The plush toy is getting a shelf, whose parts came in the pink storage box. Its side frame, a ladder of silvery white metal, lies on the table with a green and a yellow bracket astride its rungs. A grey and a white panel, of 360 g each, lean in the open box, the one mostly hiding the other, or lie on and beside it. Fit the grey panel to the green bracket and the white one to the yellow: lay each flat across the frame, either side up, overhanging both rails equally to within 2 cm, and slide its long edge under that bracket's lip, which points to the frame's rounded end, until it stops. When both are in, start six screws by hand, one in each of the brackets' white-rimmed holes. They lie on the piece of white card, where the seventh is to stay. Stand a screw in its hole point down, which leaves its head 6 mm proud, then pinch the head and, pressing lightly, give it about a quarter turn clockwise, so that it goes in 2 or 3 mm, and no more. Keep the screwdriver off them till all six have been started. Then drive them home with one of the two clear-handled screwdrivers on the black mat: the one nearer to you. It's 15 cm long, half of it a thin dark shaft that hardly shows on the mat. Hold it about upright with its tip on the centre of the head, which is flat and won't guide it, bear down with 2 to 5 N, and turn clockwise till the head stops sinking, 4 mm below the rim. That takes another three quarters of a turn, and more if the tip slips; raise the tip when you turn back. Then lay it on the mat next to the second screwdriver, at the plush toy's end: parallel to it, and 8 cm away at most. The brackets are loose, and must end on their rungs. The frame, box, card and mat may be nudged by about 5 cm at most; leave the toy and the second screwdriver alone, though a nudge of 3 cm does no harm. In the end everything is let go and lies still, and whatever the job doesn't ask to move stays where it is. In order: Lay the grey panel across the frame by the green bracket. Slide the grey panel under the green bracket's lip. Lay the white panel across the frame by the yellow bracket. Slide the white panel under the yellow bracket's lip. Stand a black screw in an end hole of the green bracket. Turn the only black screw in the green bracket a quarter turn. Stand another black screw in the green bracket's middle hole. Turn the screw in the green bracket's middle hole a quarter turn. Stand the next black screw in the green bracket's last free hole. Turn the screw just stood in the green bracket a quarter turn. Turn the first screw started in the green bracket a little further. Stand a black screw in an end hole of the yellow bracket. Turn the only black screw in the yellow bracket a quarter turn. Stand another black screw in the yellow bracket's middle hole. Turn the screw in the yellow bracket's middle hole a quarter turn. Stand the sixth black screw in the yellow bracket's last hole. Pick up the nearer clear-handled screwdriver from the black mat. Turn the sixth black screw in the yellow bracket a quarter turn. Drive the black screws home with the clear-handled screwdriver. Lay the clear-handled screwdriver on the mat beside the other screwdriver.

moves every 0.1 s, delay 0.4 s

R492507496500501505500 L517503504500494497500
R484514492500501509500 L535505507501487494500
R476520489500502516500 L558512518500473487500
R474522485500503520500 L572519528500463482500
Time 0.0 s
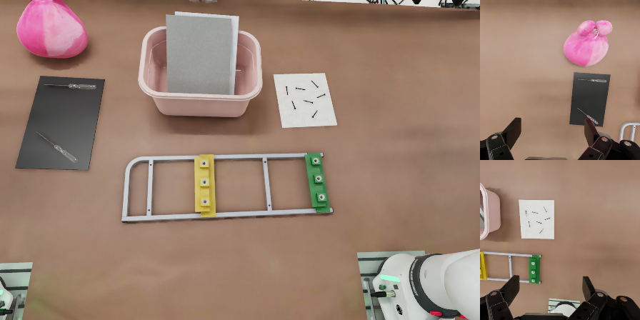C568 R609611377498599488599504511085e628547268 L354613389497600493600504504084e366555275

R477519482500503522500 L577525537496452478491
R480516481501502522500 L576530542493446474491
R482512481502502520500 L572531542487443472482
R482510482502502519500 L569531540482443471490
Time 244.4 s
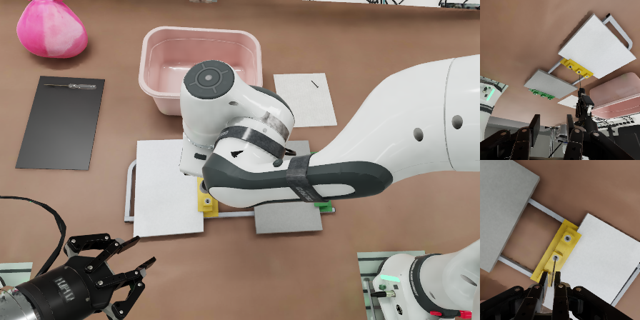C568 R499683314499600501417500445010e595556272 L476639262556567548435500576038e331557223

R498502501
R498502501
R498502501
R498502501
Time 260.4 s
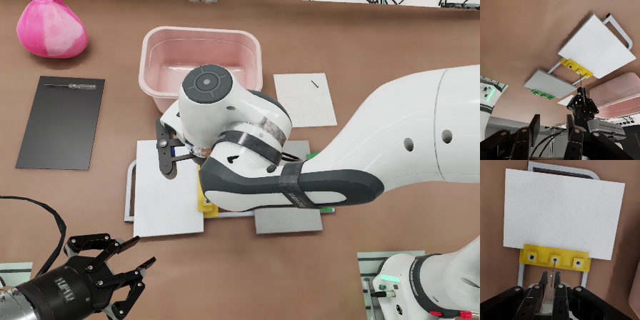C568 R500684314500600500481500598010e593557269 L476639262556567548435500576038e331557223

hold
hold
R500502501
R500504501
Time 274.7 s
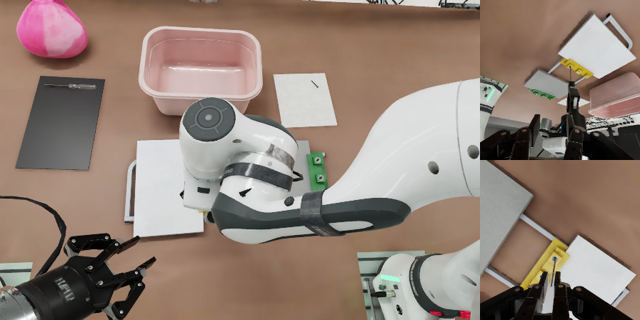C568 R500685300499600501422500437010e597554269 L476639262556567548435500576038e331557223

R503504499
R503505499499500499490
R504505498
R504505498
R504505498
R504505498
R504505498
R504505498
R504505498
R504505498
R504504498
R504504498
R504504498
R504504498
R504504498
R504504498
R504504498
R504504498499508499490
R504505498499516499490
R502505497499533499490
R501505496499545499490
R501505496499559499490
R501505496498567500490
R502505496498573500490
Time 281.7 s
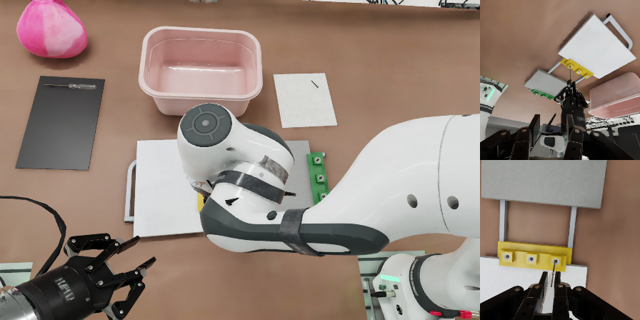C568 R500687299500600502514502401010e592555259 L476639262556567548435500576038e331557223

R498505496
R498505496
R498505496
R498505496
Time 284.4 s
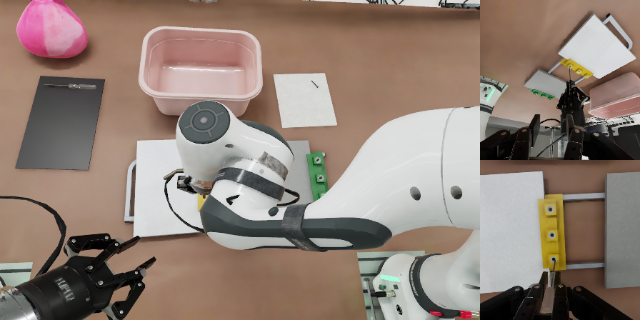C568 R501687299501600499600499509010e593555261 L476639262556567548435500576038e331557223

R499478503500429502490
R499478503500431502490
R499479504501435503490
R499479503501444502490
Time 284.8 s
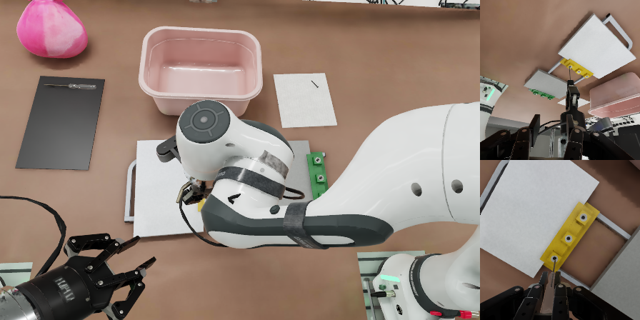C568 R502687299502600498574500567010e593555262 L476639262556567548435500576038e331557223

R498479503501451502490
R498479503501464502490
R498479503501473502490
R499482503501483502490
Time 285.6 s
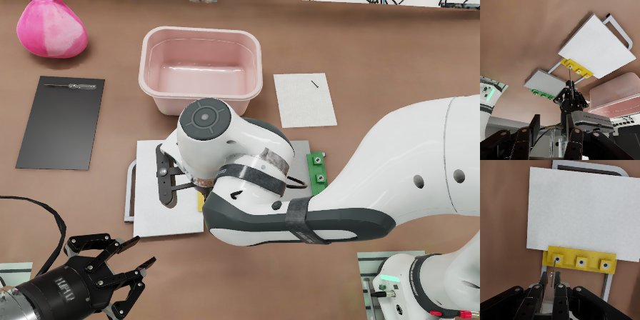C568 R501687300502600498481503598010e594555264 L476639262556567548435500576038e331557223

R499492503501496502490
R499492503501496502490
R499492502501496502490
R499492502501496502490
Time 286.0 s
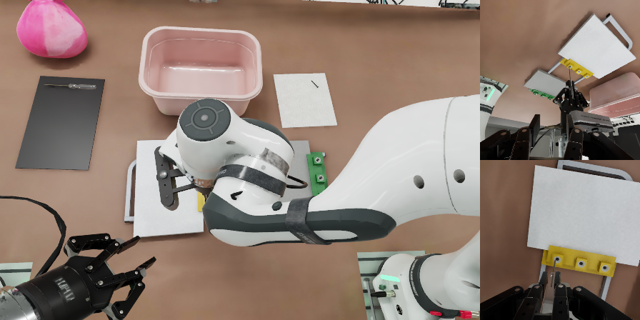C568 R501687300503600498477502597010e594555264 L476639262556567548435500576038e331557223

R499492502501496502490
R499492502501496502490
R499492502501497502490
R499492502501498502490
R500492501
R501492500
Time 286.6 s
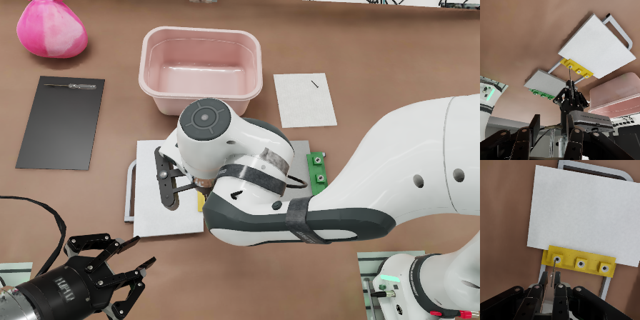C568 R501687300502600498475503597010e594555264 L476639262556567548435500576038e331557223

R502493499
R502495499
R502498499
hold
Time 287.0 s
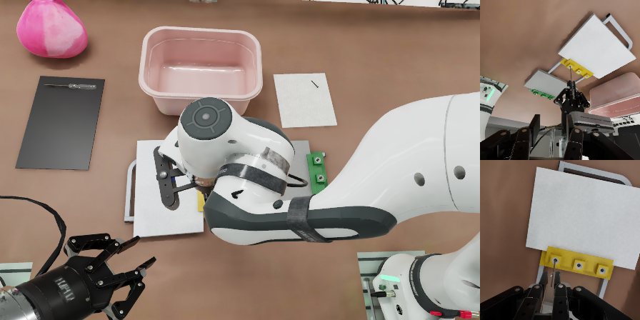C568 R501686300501600499473502596010e594555265 L476639262556567548435500576038e331557223

hold
hold
hold
hold
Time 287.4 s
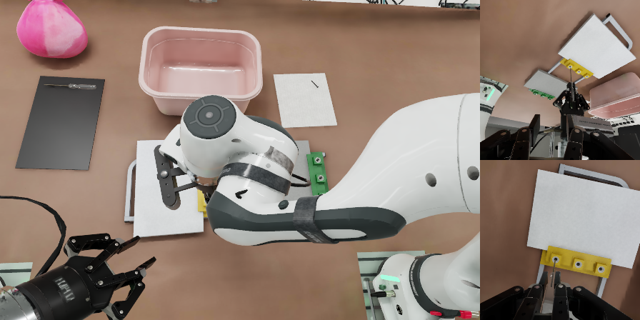C568 R501684300500600499473501596010e596554264 L476639262556567548435500576038e331557223

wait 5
R499503501
R498505501
R498507501
R498508501
R498508501
R498506501
R497505501
R497504501
R497504501
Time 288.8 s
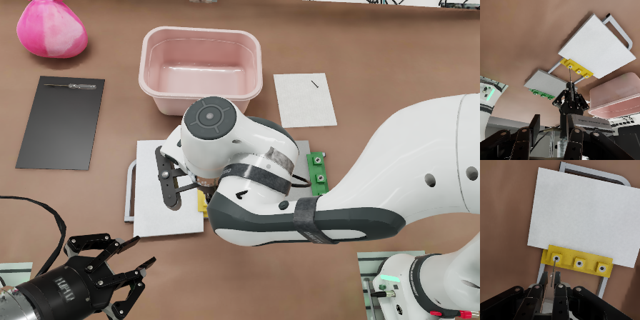C568 R502685300501600499473501596010e596554264 L476639262556567548435500576038e331557223

R497504501
R498503501
R498502501
hold
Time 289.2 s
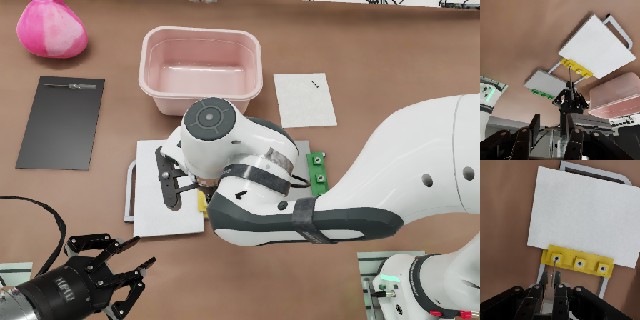C568 R501686300501600499473501596010e595554264 L476639262556567548435500576038e331557223

hold
R499498501
R499498501
R499498500
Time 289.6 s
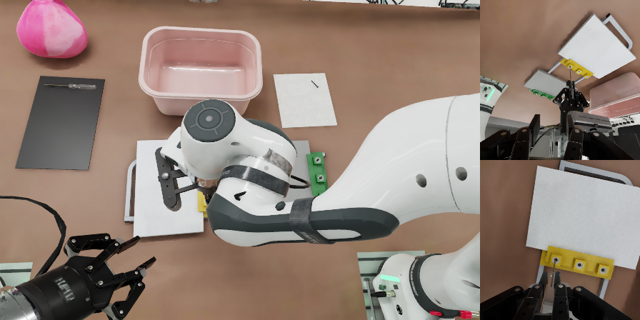C568 R501687300501600499473501596010e594555264 L476639262556567548435500576038e331557223

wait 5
R501500500
R501501499
R501502499
R502503499
R502504499
R502505499
R502505499
R503505499
R502504499
R502504499
R502504499
R502504499
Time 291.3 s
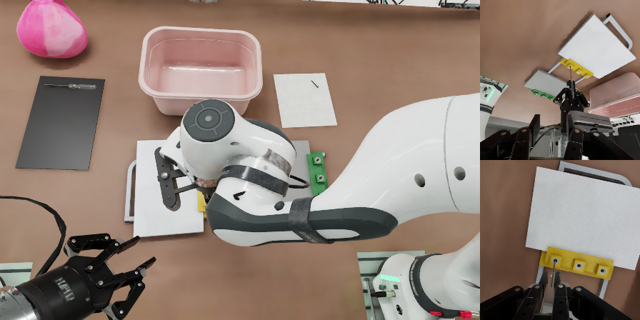C568 R501687300501600499473501596010e594555265 L476639262556567548435500576038e331557223

R502504499
R502504499
R502504499
R502504499
R502503499
R502503499
R502503499
R502503499
R502503499
R502503499
R502503499
R502504499500508499490
R503505499500516499490
R501505497500532499490
R500505496500545499490
R500505495499552499490
R500505495499554499490
R500505496499554499490
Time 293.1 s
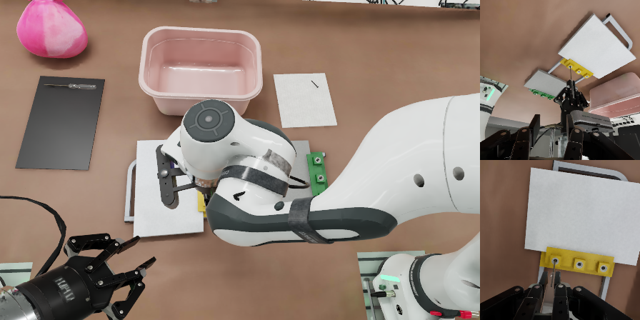C568 R501687300500600499483501599010e594555264 L476639262556567548435500576038e331557223

R500505496498555500490
R500505496498550500490
R500505496498546500490
R500505496498531500490
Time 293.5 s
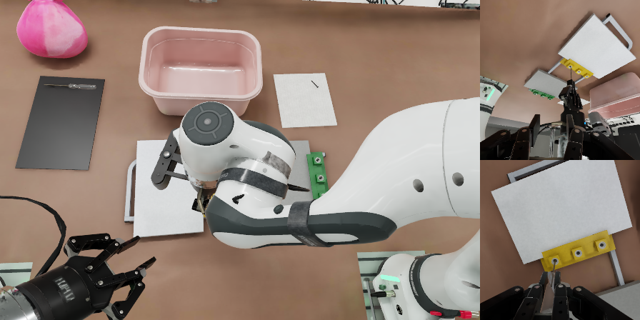C568 R501687300500600500535500594010e594555263 L476639262556567548435500576038e331557223

R499505496498517500490
R499505496498508500490
R499505496498504500490
R499505496498503500490
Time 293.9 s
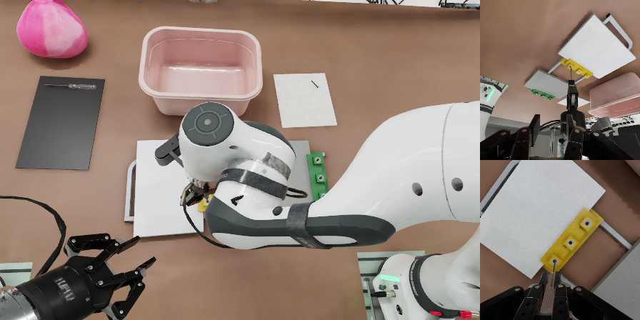C568 R501687300500600500578500562010e593555262 L476639262556567548435500576038e331557223

R499505496
R499505496
R499505496
R499505496
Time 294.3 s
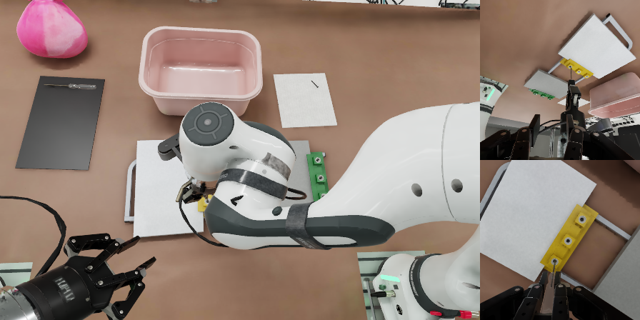C568 R501687300500600500582500558010e593555262 L476639262556567548435500576038e331557223

R499505496
R499505496
R499505496
R499505496
R500496497
R500487498
R500482499
R500478500
R500476500
R499475500
R513473500499489501490
R528472500499477501490
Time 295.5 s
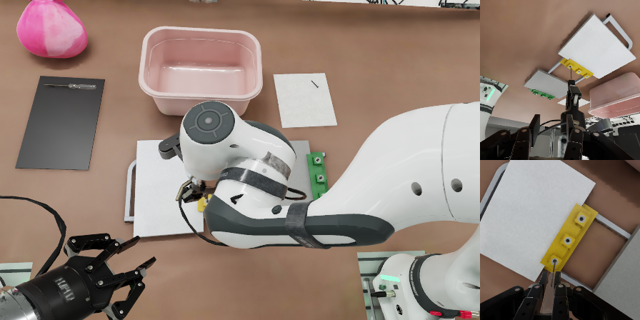C568 R501687300500600499582501557010e593555262 L476639262556567548435500576038e331557223

R549473501499457500490
R566474502499442500490
R571475503499435501490
R555477502500450502490
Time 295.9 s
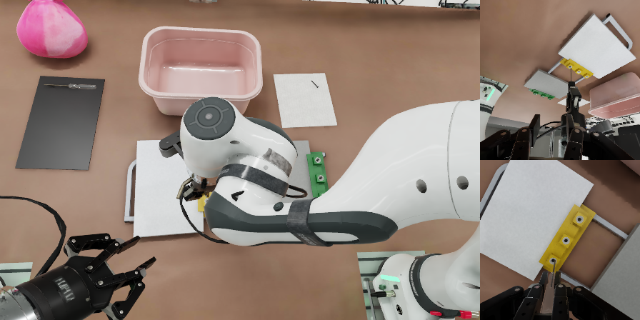C568 R502686301500600499580500560010e595554262 L476639262556567548435500576038e331557223

R552478501500447502490
R548481502501442503490
R537483502501452503490
R541484503500447503490
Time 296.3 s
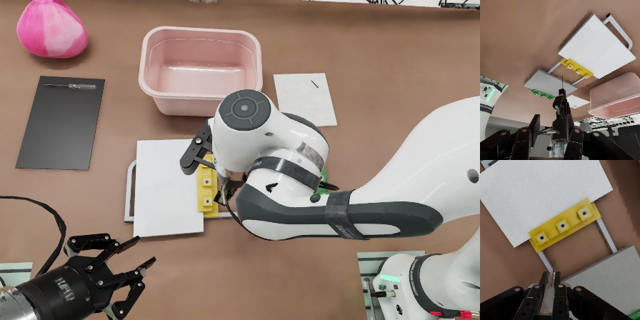C568 R520683302503600496533503594010e606550261 L476639262556567548435500576038e331557223

R542484504500442503490
R534484504500452503490
R539484504500447503490
R545484504500438504490
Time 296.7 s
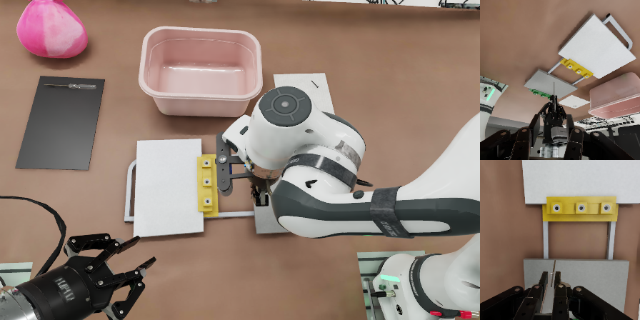C568 R530683302503600496489504599010e615547260 L476639262556567548435500576038e331557223

R552485504499428504490
R557485503498426504490
R559485502497426504490
R558485500497432504490
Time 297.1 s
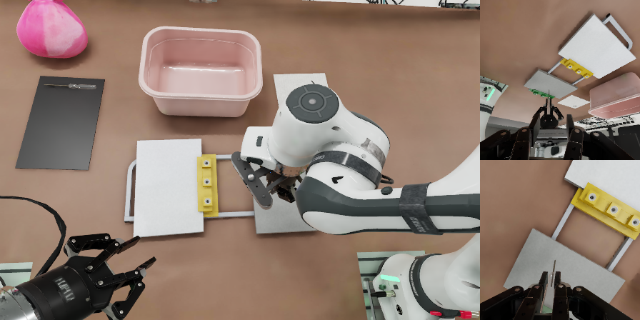C568 R541683304505600496440506580010e623546259 L476639262556567548435500576038e331557223

R555486498497438504490
R550486498498448504490
R547488498498455504490
R540489498499468504490
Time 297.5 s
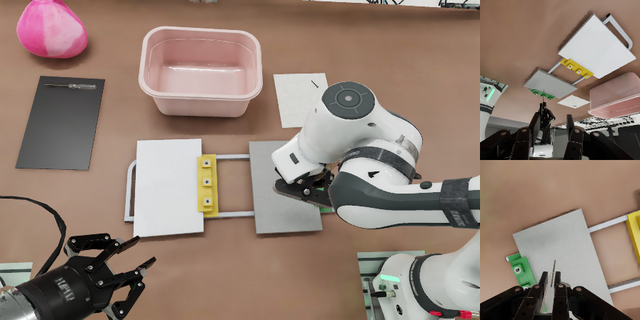C568 R556683306506600496402507520010e634545258 L476639262556567548435500576038e331557223

R534491499500478504490
R522492499501487503490
R513493500501493503490
R506494501501495502490e523508498
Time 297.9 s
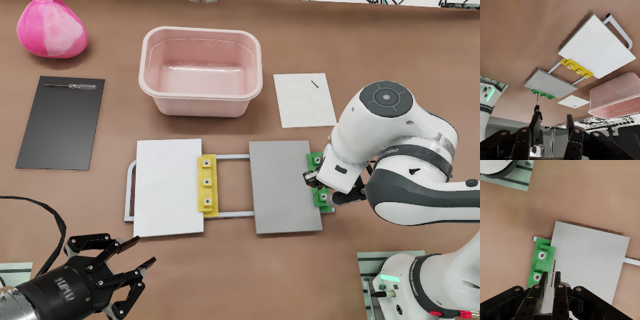C568 R573684306507600495406505465010e649547256 L476639262556567548435500576038e331557223

R503494503502496502490e519507501
R500493503502496502490
R498491501502497503490
R497490501502497503490
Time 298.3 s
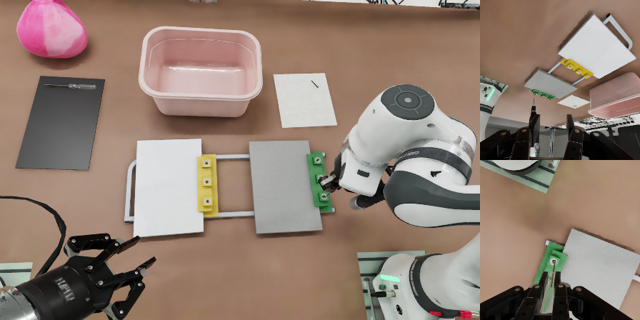C568 R578685305506600494409503458010e654548254 L476639262556567548435500576038e331557223

R497490501502498503490
R497489502502498503490
R497490501502498503490
R498492500
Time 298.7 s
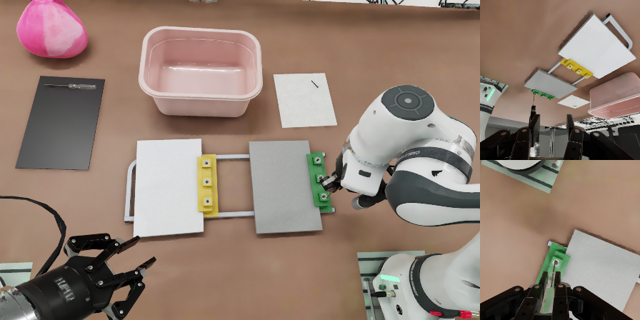C568 R579686306507600494410504457010e655549255 L476639262556567548435500576038e331557223

R500494498
R501497498
R502499499
hold
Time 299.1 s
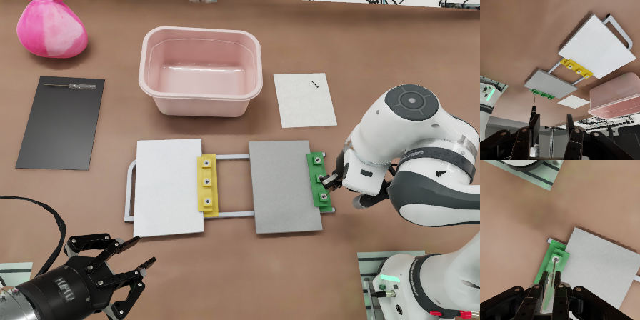C568 R578684307504600496411502455010e658549255 L476639262556567548435500576038e331557223

R501502502
R501502502
R501502502
R501502502
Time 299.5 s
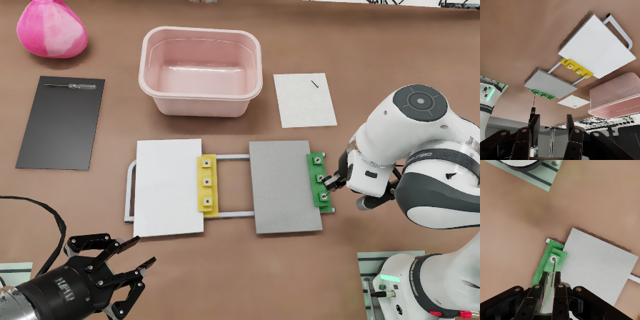C568 R578683306503600496411501455010e661550254 L476639262556567548435500576038e331557223

R501502502
R501502502
R500502502
R501504504
R502506505
R501507505
R500507505
R498505505
R497504505
R497502504
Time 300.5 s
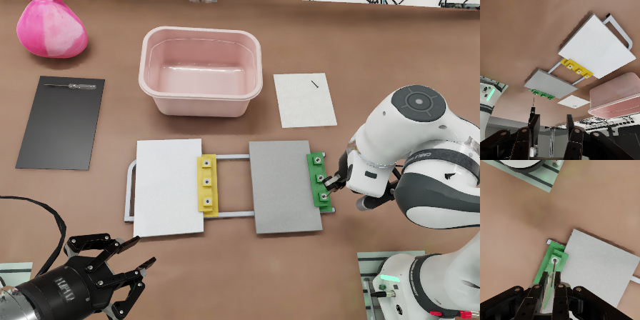C568 R579684305504600496411502455010e660550254 L476639262556567548435500576038e331557223

R497501504
R497501504
R497501504
R498501504
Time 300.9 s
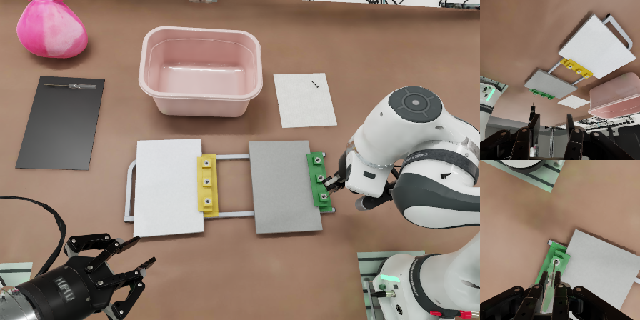C568 R579685306505600496410503455010e659550255 L476639262556567548435500576038e331557223

R499501503
R499501502
hold
hold
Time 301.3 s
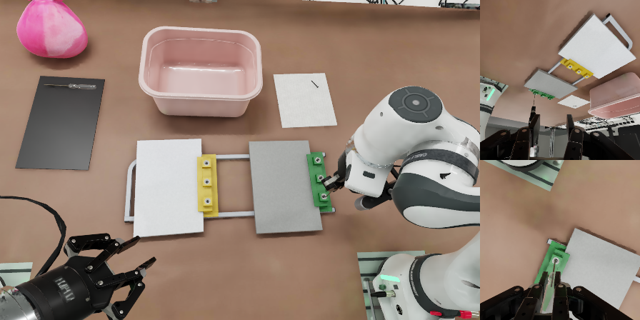C568 R579685306504600496410502456010e658550255 L476639262556567548435500576038e331557223

hold
hold
hold
hold
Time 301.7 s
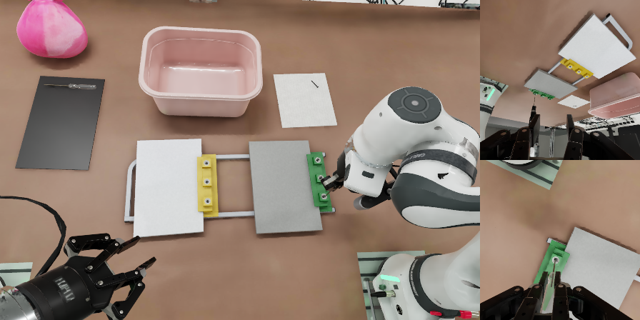C568 R579686306504600496410502456010e658549255 L476639262556567548435500576038e331557223

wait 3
R500501499
hold
R500502499
R501502499
R501503498
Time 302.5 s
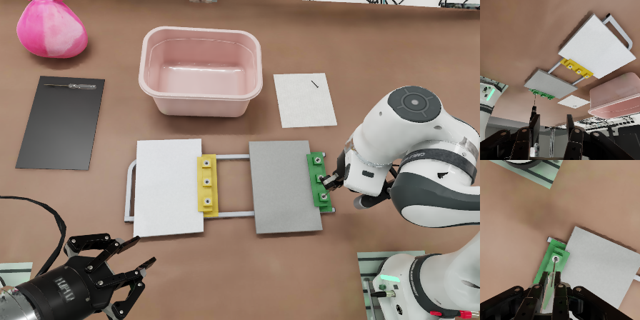C568 R579686307504600496411502455010e658549256 L476639262556567548435500576038e331557223

R501503498499500499490e503501507
R501503498e504502507
R501503498
R502502497
R502502496
R502502496
R502502496
R502502496
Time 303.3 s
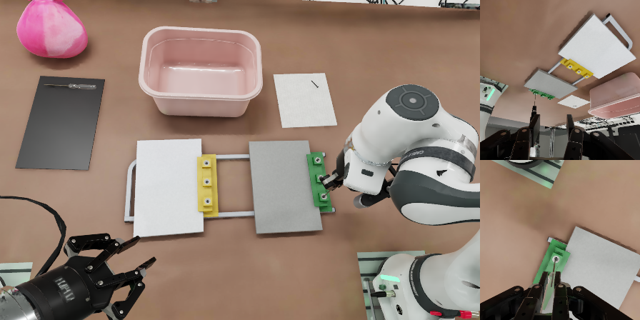C568 R579686307504600496411502454010e658549257 L476639262556567548435500576038e331557223

R502502496
R502502496
R502502496
R502502496
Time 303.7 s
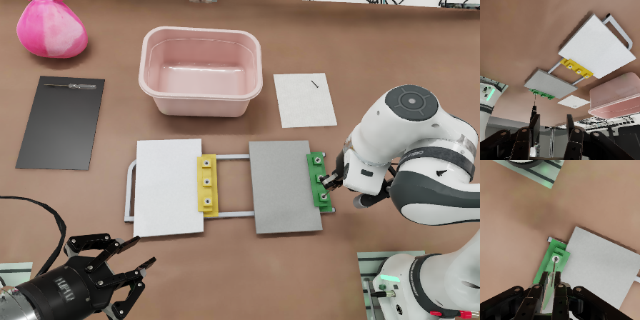C568 R578686307505600496411502454010e658550257 L476639262556567548435500576038e331557223

R502502496
R502502496
R502502496
R502502496
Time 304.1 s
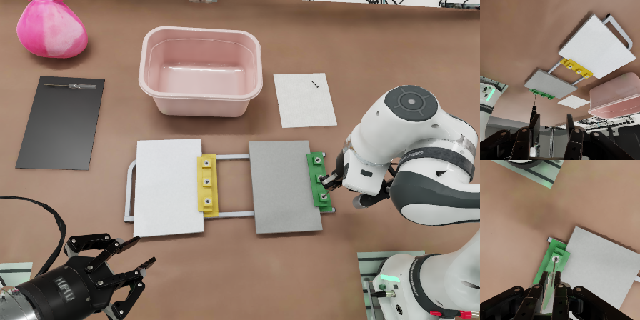C568 R578686307505600496411503455010e658550257 L476639262556567548435500576038e331557223

R503502496
R503503496500509499490
R503505495500517499490
R503505496501533498490
R503505496501546498490
R503505496502557497490
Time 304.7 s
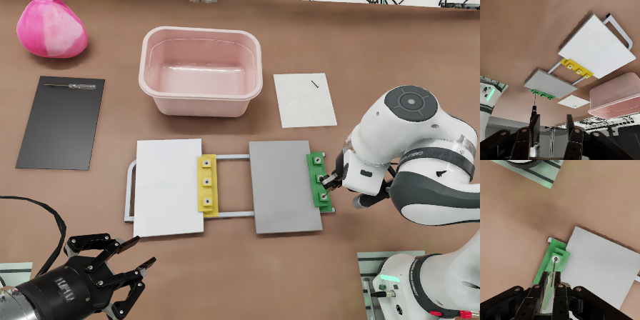C568 R578686307505600496410503456010e658550257 L476639262556567548435500576038e331557223

R502506496502563497490
R502506496502566498490
R501506497502567498490
R501506497502568498490
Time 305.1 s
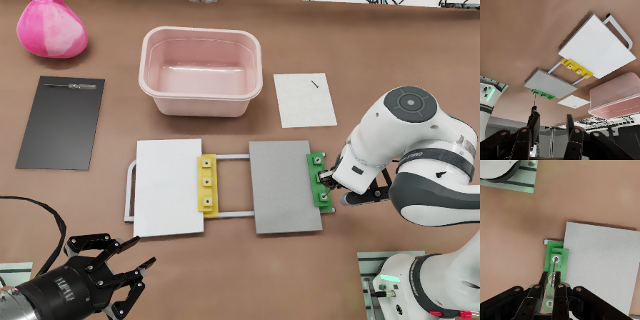C568 R579686307506600497400506496010e656549256 L476639262556567548435500576038e331557223

R501506497502569498490
R501506497502569498490
R501506497503569499490
R499504499503568499490
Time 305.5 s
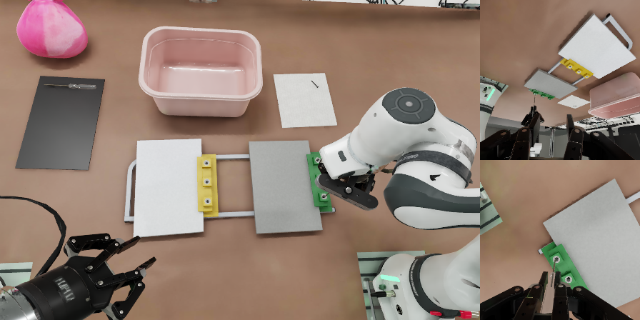C568 R579686307507600496416508554010e652548253 L476639262556567548435500576038e331557223

R499503498503568499490
R498503499503560499490
R498503499503552500490
R498503499502534501490
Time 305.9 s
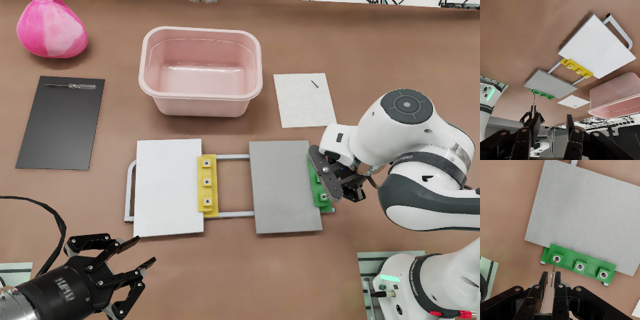C568 R580687306508600494481507598010e648547249 L476639262556567548435500576038e331557223

R498503500501519502490
R498503500500509503490
R498503500500505503490
R498503500500504503490
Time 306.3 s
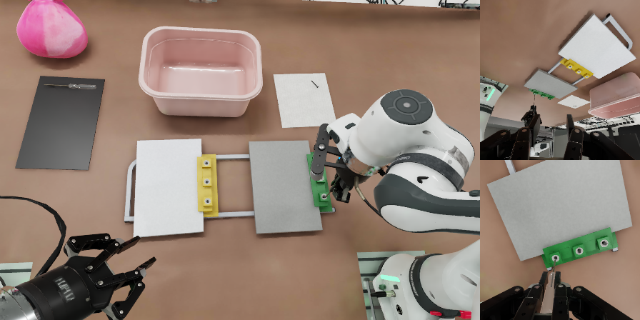C568 R581687306508600494535503594010e645546247 L476639262556567548435500576038e331557223

R498503500500503503490
R497503499500502502490
R498503499
R498503499
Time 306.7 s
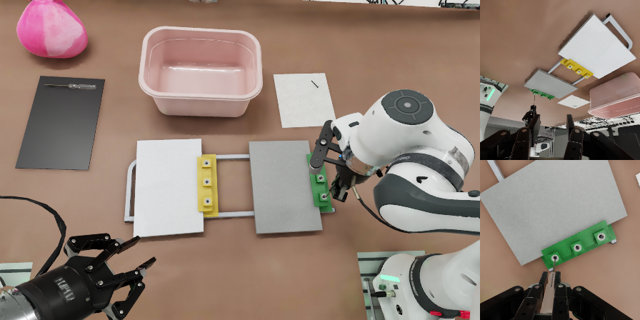C568 R581687306507600494540503592010e644546246 L476639262556567548435500576038e331557223

R498503499
R498503499
R498503499
R498503499
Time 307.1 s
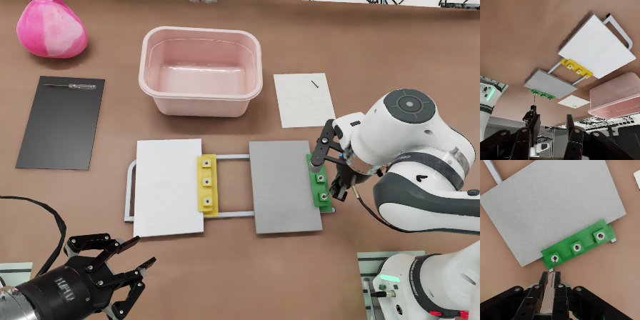C568 R581687306506600494542503591010e644546245 L476639262556567548435500576038e331557223

R499496499
R500490499
R499488500
R498487501
R497489501
R496491501
R496492501
R496494501
R496495501
R496496501
R496496501
R496496501
R496496501
R496496501
R496496501
R497496502
R497496502
R498496502
R498496502
R498496502
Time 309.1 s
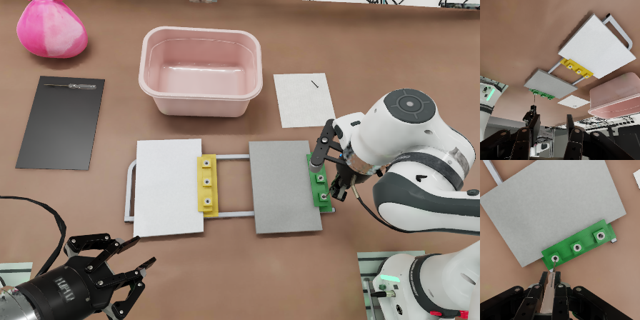C568 R580687306506600493543503590010e644546245 L476639262556567548435500576038e331557223

R499497502
R499497502
R500497502
R500498502
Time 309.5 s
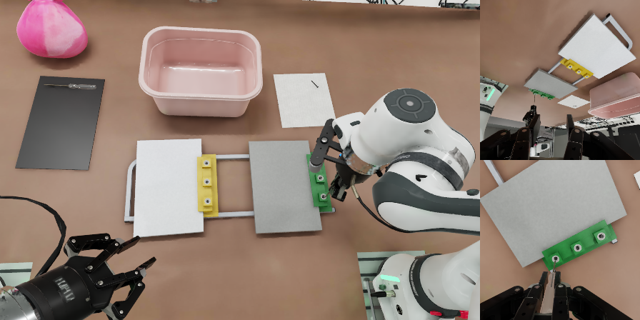C568 R580687306505600493542504590010e644546245 L476639262556567548435500576038e331557223

R500498501
hold
R503501498
R504502496
